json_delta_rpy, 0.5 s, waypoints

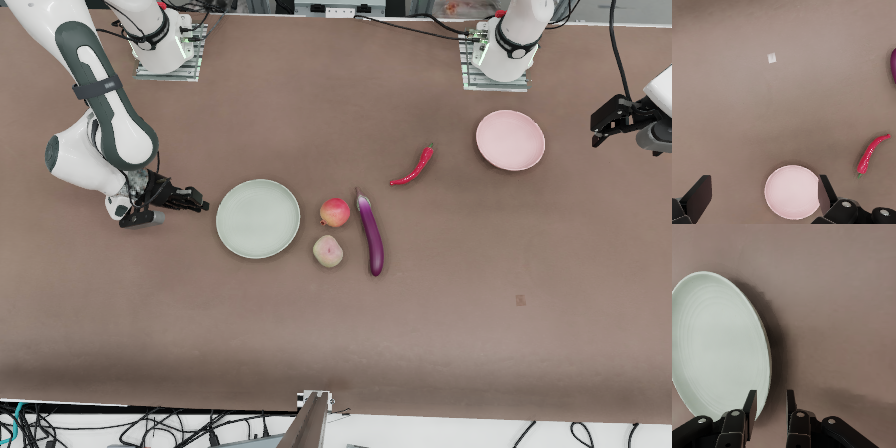R 514 -327 73, -1 53 -84, -2 -84 -53, 28. L 544 490 473, 1 6 -100, -19 -98 -6, 89. Camera 879 29 1051, -32 0 -95, -2 100 0

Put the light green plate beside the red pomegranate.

{"right": {"position": {"x": 7.6, "y": 5.8, "z": 0.8}, "rotation": {"roll": 0.9, "pitch": -1.2, "yaw": -0.2}}}
